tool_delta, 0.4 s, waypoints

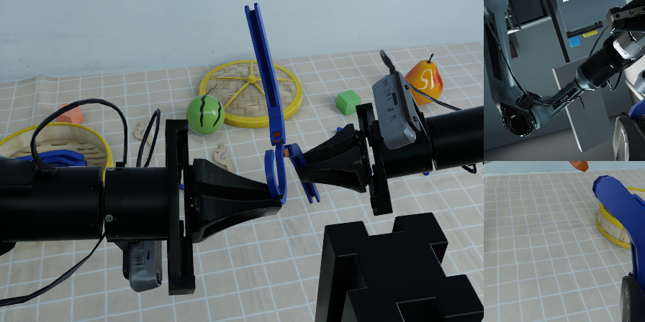R 76 398 388, -94 34 6, 5 -6 100, 12. L 18 317 269, 98 13 14, -9 -32 94, 6. Camera 647, 0 71 71, 100 0 0

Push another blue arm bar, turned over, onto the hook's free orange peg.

R506497500501501499488 L500500500500500500494
